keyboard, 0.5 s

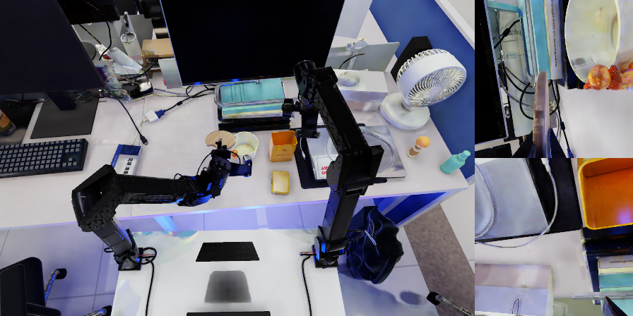R 222 723 591, 18 94 29, -97 13 19, 88. L -59 775 501, 16 31 94, -4 95 -30, 7. Camera 914, -2 86 51, 100 2 0

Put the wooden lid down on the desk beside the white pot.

L> a52 f29 w16 k9 e1 l8 x7
